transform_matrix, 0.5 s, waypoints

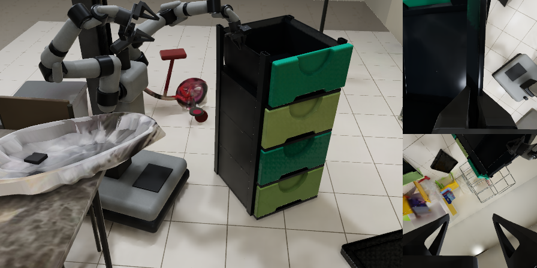R 266 -226 1106, 82 42 -40, -17 84 52, 89. L 456 279 862, 36 -12 -93, -66 -73 -16, 5. Camera 901 -1440 1589, -29 77 -56, 94 35 0
right matrix: -0.554 -0.167 0.815 0.266 0.360 0.835 0.416 -0.226 -0.750 0.524 -0.403 1.106; gripper: 0.089
left matrix: 0.655 -0.664 0.360 0.456 -0.673 -0.730 -0.119 0.279 0.342 -0.165 -0.925 0.862; gripper: 0.005

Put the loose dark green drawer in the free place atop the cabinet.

right matrix: -0.556 -0.161 0.815 0.267 0.361 0.837 0.412 -0.227 -0.749 0.523 -0.408 1.104
left matrix: 0.666 -0.668 0.331 0.453 -0.667 -0.732 -0.136 0.279 0.333 -0.130 -0.934 0.853; gripper: 0.000
